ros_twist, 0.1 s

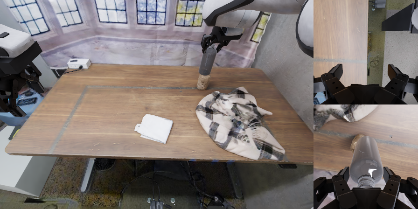R 745 -236 278, 31 4 -95, -17 99 -1, 64. L 314 391 333, 1 2 -100, -100 1 -1, 85. Camera 27 38 637, 68 0 -73, 1 -100 1

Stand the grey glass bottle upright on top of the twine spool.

right_twist: {linear: {x: 0.061, y: -0.049, z: -0.014}, angular: {x: 0.01, y: -0.07, z: 0.05}}
right_gripper: {position: 0.064}
left_twist: {linear: {x: 0.000, y: 0.000, z: 0.000}, angular: {x: 0.00, y: 0.00, z: 0.00}}
left_gripper: {position: 0.085}
